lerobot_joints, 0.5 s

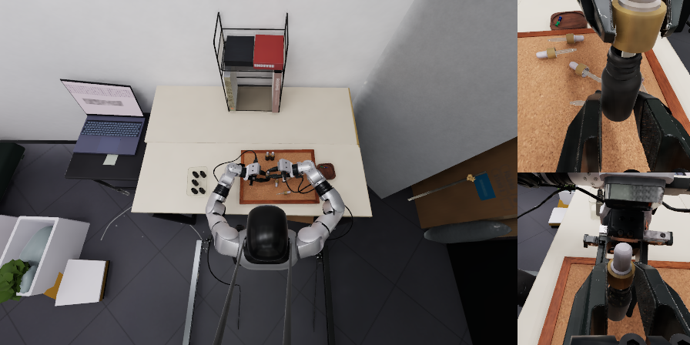R joints -61 -51 45 10 52 11 62, 301 -8 166, -4 94 -34, 100 5 3, 19. L joints -51 33 -29 21 -24 13 -74, 304 -2 106, -7 -92 -38, -100 8 0, 22. Camera -28 23 1045, 36 2 -93, 1 -100 -1
{"right_j1.pos": -61.4, "right_j2.pos": -50.9, "right_j3.pos": 45.3, "right_j4.pos": 10.4, "right_j5.pos": 52.1, "right_j6.pos": 11.4, "right_j7.pos": 61.7, "right_grip.pos": 23, "left_j1.pos": -50.9, "left_j2.pos": 33.2, "left_j3.pos": -29.5, "left_j4.pos": 20.8, "left_j5.pos": -24.3, "left_j6.pos": 13.1, "left_j7.pos": -74.0, "left_grip.pos": 27}

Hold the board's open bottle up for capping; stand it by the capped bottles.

{"right_j1.pos": -59.6, "right_j2.pos": -49.4, "right_j3.pos": 46.4, "right_j4.pos": 12.7, "right_j5.pos": 49.8, "right_j6.pos": 8.1, "right_j7.pos": 61.8, "right_grip.pos": 0, "left_j1.pos": -50.9, "left_j2.pos": 33.2, "left_j3.pos": -29.5, "left_j4.pos": 20.8, "left_j5.pos": -24.3, "left_j6.pos": 13.1, "left_j7.pos": -74.2, "left_grip.pos": 0}
